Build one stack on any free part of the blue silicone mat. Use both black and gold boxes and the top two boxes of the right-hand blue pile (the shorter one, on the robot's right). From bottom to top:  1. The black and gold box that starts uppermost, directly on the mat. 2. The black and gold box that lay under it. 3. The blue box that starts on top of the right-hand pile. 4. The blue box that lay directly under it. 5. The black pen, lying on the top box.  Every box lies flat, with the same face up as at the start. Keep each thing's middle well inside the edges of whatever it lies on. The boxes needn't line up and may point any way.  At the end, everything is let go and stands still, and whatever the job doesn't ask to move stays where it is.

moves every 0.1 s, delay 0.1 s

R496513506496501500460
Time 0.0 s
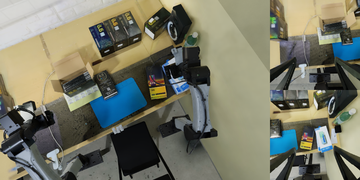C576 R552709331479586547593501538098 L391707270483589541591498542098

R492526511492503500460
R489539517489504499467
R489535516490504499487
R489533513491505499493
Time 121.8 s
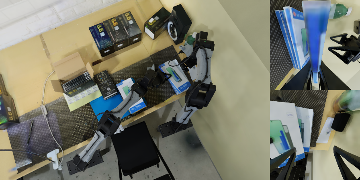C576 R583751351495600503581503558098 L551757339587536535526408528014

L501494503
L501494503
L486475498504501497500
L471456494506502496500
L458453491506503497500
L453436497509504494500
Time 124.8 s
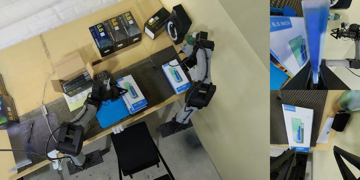C576 R583751351495600503581503558098 L484758313589537525530409527014

L501501490502504496500
L501504492501504497500
L501508492500504497500
L501512491498504497500
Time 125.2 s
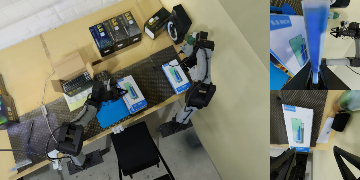C576 R583751351495600503581503558098 L484758313590536525530408524014

L501510490498504497500
L501504491499504497500
L501498492501504497500
L500499494501502497500
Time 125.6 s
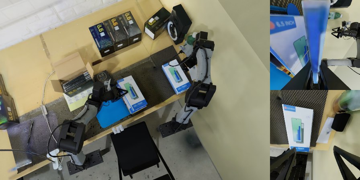C576 R583751351495600503581503558098 L485760314590536525530408524014

L499501496500501498500
L499502495
L498504494
L498504494
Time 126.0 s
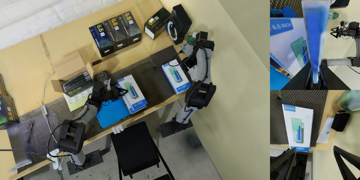C576 R583751351495600503581503558098 L485759314590535526529407522014

L498504494
L498504494
L498504494
L498504494
L498503494
L499502494
L500500496
L501499496
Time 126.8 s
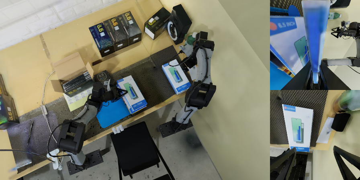C576 R583751351495600503581503558098 L484760314590535526529407523014

L501499497
L501499497
L501500497
L501499497
L501499497
L501499496
L501499496
L501499496
L501499497
L501499497
L501499497
L501499497
L500499497
L500503497498500500540
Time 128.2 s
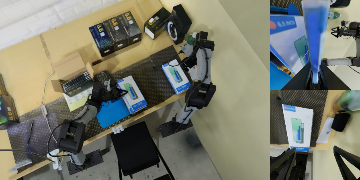C576 R583751351495600503581503558098 L484760313590534526529407523014

L499506496497500501540
L499506495497500501524
L498507494497501501500
L493497492499502500500
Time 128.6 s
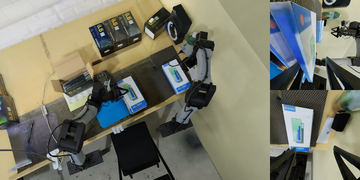C576 R583751351495600503581503558098 L484761313590534525529407523055

L489486490502502499500
L480487488502502499500
L475486486502502499500
L475481486502502500500
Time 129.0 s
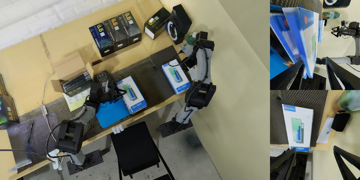C576 R583751351495600503581503558098 L479761311591533525528407523055

L476479485
L475480485502499504500
L471484485502496508500
L465493481502493513500
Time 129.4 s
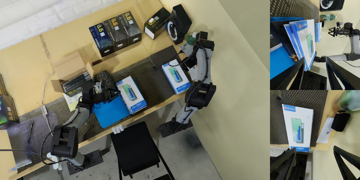C576 R583751351495600503581503558098 L470754310590533529528406519055

L459501480503490516500
L467507482501491515500
L465512482500491517500
L463515482501491519500
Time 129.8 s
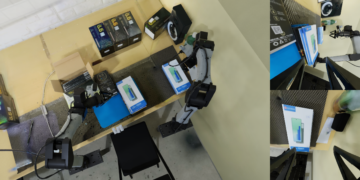C576 R583751351495600503581503558098 L460753306583541538537409517055

L464514481501492518500
L462515480500492520500
L461516479500493521500
L465516479499494520500
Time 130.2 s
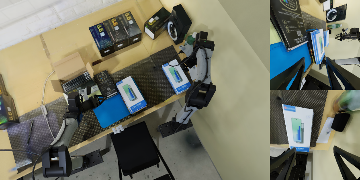C576 R583751351495600503581503558098 L449755302572552547550415518055

L462517477498494521500
L461518476497495522500
L464517476496496521500
L462517475494497522500
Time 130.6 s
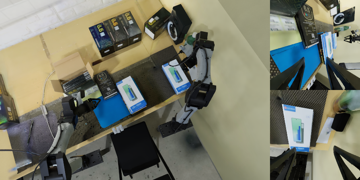C576 R583751351495600503581503558098 L438758298558562552562425520055

L460517473493498523500
L464515474493498521500
L461509476494499522500
L459504478494500523500
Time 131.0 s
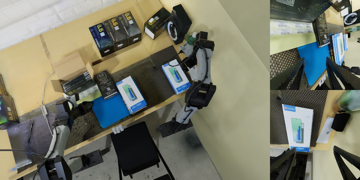C576 R583751351495600503581503558098 L428762294544573552574437524055

L462501480494500521500
L462501480491501521500
L461504477489503521500
L463505476488502519500
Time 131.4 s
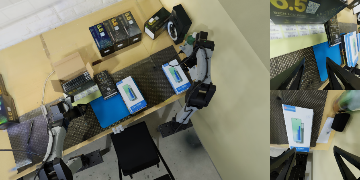C576 R583751351495600503581503558098 L417763291530582550584453527055

L461506472485503519500
L461506470483505519500
L465505472483505517500
L464504470481506517500
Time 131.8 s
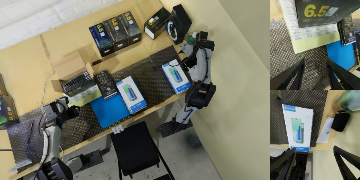C576 R583751351495600503581503558098 L406764287516589543591470530055

L463503467479507516500
L465501469480506514500
L463499467479507513500
L464498465477509513500
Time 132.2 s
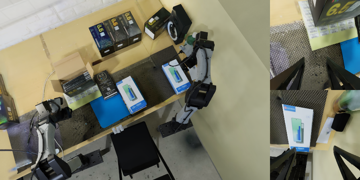C576 R583751351495600503581503558098 L395764283504595532595486529055

L467498466477508511500
L466497465476509510500
L466496463474510508500
L468496464475510507500
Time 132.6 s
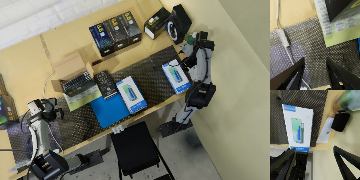C576 R583751351495600503581503558098 L382764280495598518597501524055

L468495463474510505500
L468495461473511504500
L470494463473511502500
L469495461472511501500
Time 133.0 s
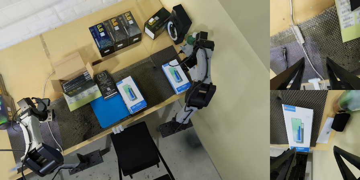C576 R583751351495600503581503558098 L370764277489599504598510517055

L470495460471512499500
L472495460472512498500
L472496459472512496500
L473496458471513495500
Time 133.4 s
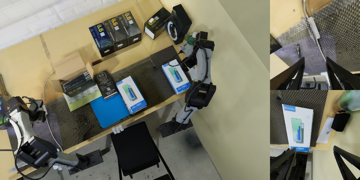C576 R583751351495600503581503558098 L357765272486598489599514506055

L474496459471512494500
L478498459472512493500
L484498460474511492500
L489497462476510491500
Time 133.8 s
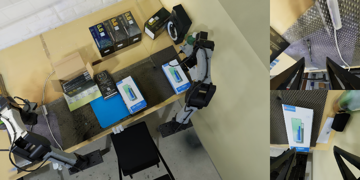C576 R583751351495600503581503558098 L345768267485596475599514496055

L493495465478509491500
L499494468480507492500
L503494470482506491500
L506495471483505491500
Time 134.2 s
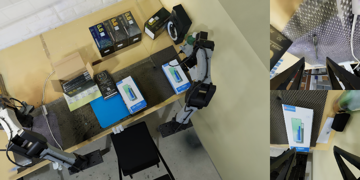C576 R583751351495600503581503558098 L339769264486593467599511490055

L506496472484505491500
L506496472484504492500
L508495474485504492500
L509494480488503493500
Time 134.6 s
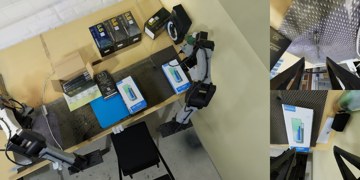C576 R583751351495600503581503558098 L337771262487592464599509487055

L510494484490502494500
L510494485491502494500
L511494485491502494500
L511495484491502494500
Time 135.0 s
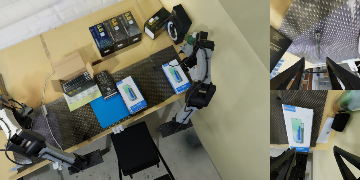C576 R583751351495600503581503558098 L337771262487592464599509487055

L511495484491501494500
L511495484491501494500
L511495484491501494500
L511495484491501494500
L511495484491501494500
L511495484491501494500
L511495485491501494500
L511495487493501495500
L510496489494501495500
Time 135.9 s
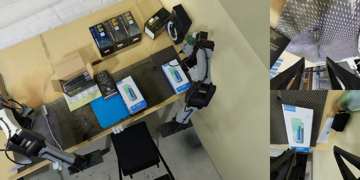C576 R583751351495600503581503558098 L337771261488591461599507486055

L510496489494501495500
L510496490494501495500
L509496490494501496500
L509497490495501496500
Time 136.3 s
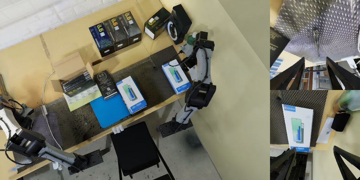C576 R583751351495600503581503558098 L337770260488591461599507486055

L509497490495501496500
L509497491495501496500
L509497491495501496500
L509497491495501496500
L509497491495501496500
L509497491495500496500
L509497491495500496500
L509497492495500496500
L507497493496500497500
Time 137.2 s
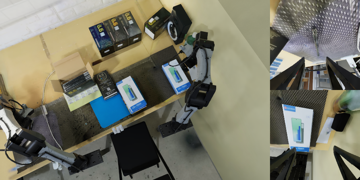C576 R583751351495600503581503558098 L338770260489591460599506486055

L507498493496500497500
L506498494497500497500
L506498494497500497500
L506498494497500497500
L506498494497500497500
L506498494497500497500
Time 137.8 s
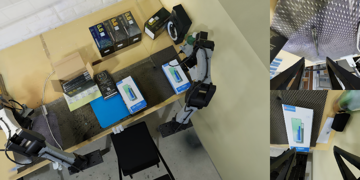C576 R583751351495600503581503558098 L338770259489591459599505486055

L506498495497500498500
L504499496
L502499497
L502499498
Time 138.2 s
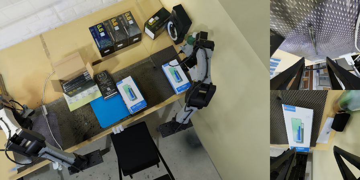C576 R583751351495600503581503558098 L339770258491590458599503486055

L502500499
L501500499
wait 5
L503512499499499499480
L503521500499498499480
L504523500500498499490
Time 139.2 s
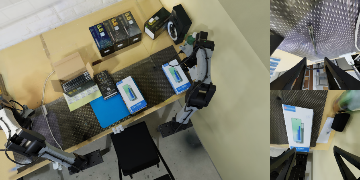C576 R583751351495600503581503558098 L340771258492590456599502485036

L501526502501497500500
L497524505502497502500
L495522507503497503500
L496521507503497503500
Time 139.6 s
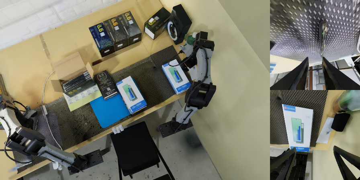C576 R583751351495600503581503558098 L340777257494589455599500486036

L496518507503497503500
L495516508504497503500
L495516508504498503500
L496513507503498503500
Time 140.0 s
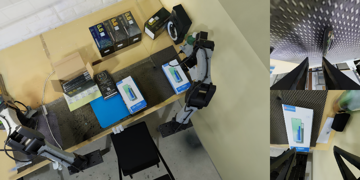C576 R583751351495600503581503558098 L339780258493589455599501487036

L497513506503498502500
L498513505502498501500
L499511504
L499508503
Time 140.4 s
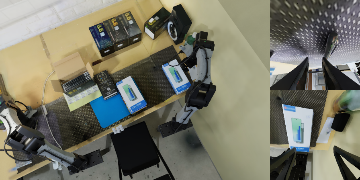C576 R583751351495600503581503558098 L339782258494589455599500488036

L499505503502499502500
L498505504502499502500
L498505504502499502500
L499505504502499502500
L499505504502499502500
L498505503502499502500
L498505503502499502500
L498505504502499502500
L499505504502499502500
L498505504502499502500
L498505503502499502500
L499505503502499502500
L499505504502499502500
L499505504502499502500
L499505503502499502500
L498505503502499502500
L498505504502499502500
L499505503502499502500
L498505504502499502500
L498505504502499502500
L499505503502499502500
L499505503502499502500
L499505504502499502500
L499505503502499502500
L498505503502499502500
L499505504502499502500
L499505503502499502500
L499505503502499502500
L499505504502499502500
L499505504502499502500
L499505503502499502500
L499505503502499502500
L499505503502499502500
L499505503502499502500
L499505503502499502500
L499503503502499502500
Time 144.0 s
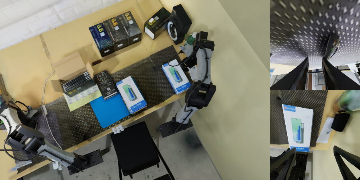C576 R583751351495600503581503558098 L339783258494589455599501488036

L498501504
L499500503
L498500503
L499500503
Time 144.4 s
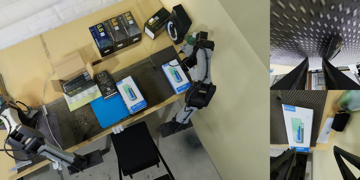C576 R583751351495600503581503558098 L339783258494589455599501488036

L499500503
L499500503
L499500503
L499500503
L499500503
L499500503
L497476504503500503506
L495453505505500505506
L500446507506499505500
L506441508507499505500
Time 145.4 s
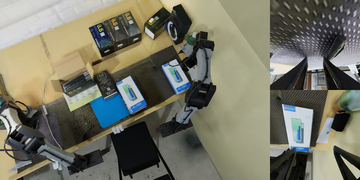C576 R583751351495600503581503558098 L337780259491590457599504489041

L516454505507498503500
L523471503508497500500
L527490500505497497500
L526503499504496495500
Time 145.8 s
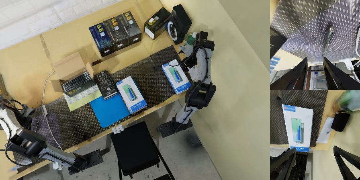C576 R583751351495600503581503558098 L342771259490591460599507491041

L516506502505497498500
L509504505505498500500
L503503507505499501500
L500503508505500502500
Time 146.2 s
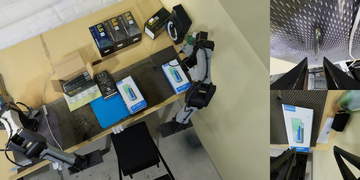C576 R583751351495600503581503558098 L346777258495591460600503494041

L500502507504500501500
L502503506503500500500
L501503506
L503505505
